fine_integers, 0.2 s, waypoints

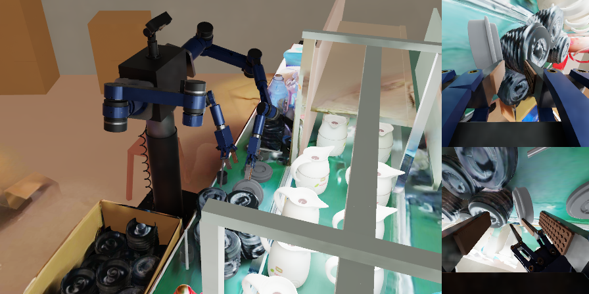R 372 -89 205, 40 -23 -89, 6 97 -23, 71. L 445 -92 163, 2 -67 -74, 2 -74 67, 30. Base. Camera 821 -1442 1283, -29 77 -56, 94 35 0
37162,-8929,20525,204,27051,-3282,7126,44543,-9207,16337,24090,351,159,3036,0,0,0

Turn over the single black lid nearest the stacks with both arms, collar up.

37979,-8382,19010,-602,27119,-2780,7076,44543,-9207,16337,24091,351,158,2965,0,0,0
